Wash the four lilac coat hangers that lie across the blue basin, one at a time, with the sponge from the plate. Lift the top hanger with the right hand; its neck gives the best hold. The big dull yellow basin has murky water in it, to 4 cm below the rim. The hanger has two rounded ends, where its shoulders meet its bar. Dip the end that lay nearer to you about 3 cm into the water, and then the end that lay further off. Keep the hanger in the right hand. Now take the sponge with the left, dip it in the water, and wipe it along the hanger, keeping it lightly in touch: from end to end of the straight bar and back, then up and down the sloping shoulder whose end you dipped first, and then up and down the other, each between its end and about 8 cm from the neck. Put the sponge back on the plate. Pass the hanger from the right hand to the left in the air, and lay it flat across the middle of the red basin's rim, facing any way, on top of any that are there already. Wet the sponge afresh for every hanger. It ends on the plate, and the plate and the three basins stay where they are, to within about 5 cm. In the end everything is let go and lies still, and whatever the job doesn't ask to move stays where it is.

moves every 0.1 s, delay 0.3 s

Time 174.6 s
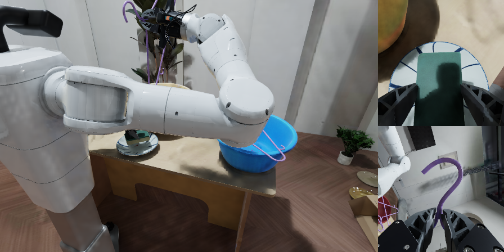C531 R460513447412489545525407527014e525548343 L438643464540590516538500408058e336560452

L500510500
L500506500
L501506500e505498502
L501507500e505498502
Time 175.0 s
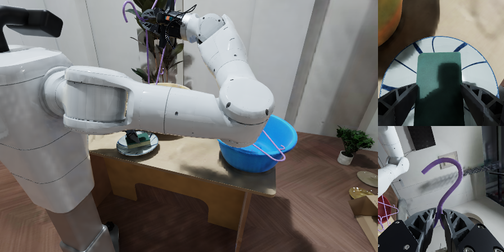C531 R460513447412489545525407527014e525548343 L437649464539590517539500408058e338561452

L499507501
L500507501
L500506501
L500503499500500501522
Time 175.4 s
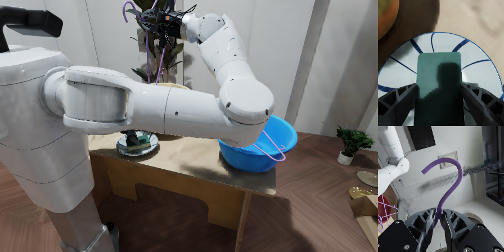C531 R460513447412489545525407527014e525548343 L437651463539591516538500408058e339561452

L500501500500500501522
L501500500500500500518
hold
hold
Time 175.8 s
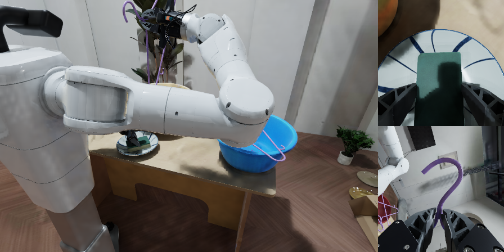C531 R460513447412489545525407527014e525548343 L437653464539591516539500408068e339562452

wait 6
L495488498
L490476495
L492458495499501495500
L496448495498503491500
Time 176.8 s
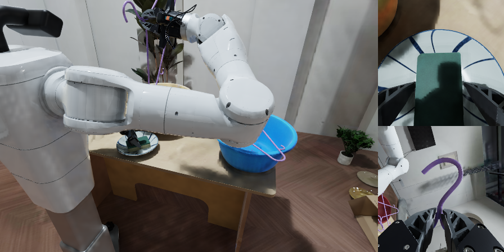C531 R460513447412489545525407527014e525548343 L436652463538591516539500408078e337560452

L500441497497505487500
L504439497496506484500
L504439499496505484500
L504439499496505484500
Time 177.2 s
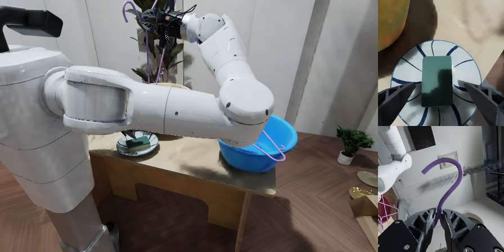C531 R460513447412489545525407527014e525548343 L434636461547588512536494407078e329555449

L506439501497505483490
L507440503496505482490
L510443505496506482483
L511445509496505482488e494502494
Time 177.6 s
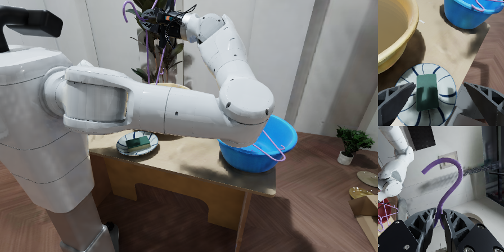C531 R460513447412489545525407527014e525548343 L436612459566575501525479405076e317549443

L513449510495505483483e499505499
L514453512495505483488
L517456514495505482483
L518459515495505482488
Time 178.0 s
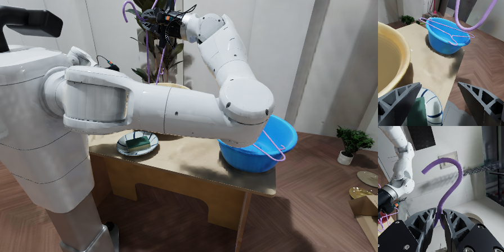C531 R460513447412489545525407527014e525548343 L441589460583555489509468406056e313547440

L519461516495506483493
L520462516494506483500
L521462517494505483500
L520462517495505483500
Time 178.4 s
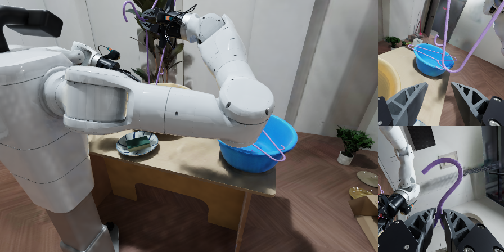C531 R460513447412489545525407527014e525548343 L449569465593528476489460409036e318549444

L520461517495505483500
L520462517494505483500e534516515
L520462517494506483500e537517514
L520461517494506482500
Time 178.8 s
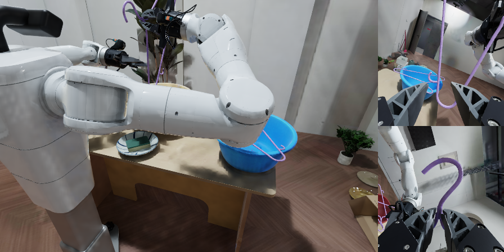C531 R460513447412489545525407527014e525548343 L456554470595505468473458413036e327551449

L520461518494505482500
L520462517494505482500
L512478512496502490500
L504494506
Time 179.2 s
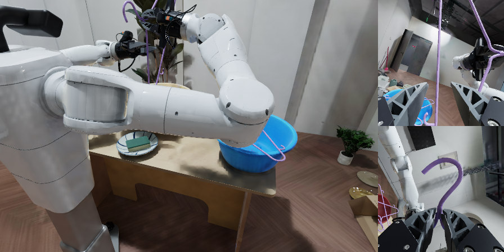C531 R460513447412489545525407527014e525548343 L464538476589478460454460420036e342556454

L499499503
hold
hold
L510495496
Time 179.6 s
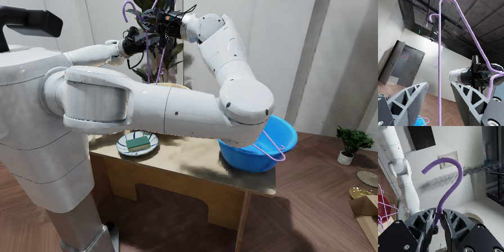C531 R460513447412489545525407527014e525548343 L468531479584466458447463423036e352557456

L518492492
L516492490
L512493492
L512493494
L511493493
